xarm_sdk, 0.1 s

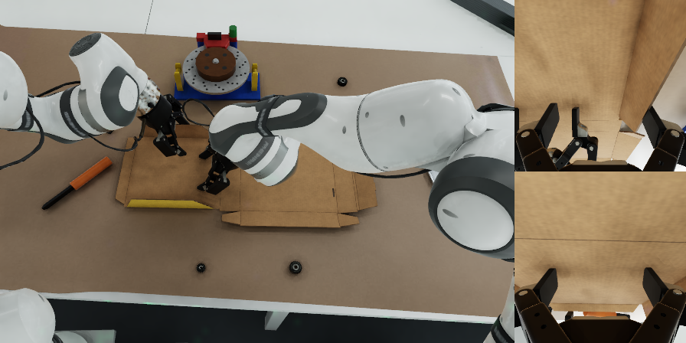R 439 139 8, -3 64 -77, -100 -6 -1, 87. L 517 185 37, 2 -41 -91, 100 4 1, 87. Camera -9 7 837, 49 -1 -87, 4 -100 4
right.set_servo_cartesian([439.4, 139.3, 7.6, -179.1, 39.9, -85.9])
right.set_gripper_position(848)
left.set_servo_cartesian([517.4, 185.0, 37.0, 179.3, 24.2, 91.7])
left.set_gripper_position(846)

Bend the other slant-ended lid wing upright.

right.set_servo_cartesian([435.3, 136.5, -10.3, -179.4, 39.1, -85.6])
right.set_gripper_position(845)
left.set_servo_cartesian([518.3, 187.2, 41.0, 179.0, 25.3, 91.2])
left.set_gripper_position(850)
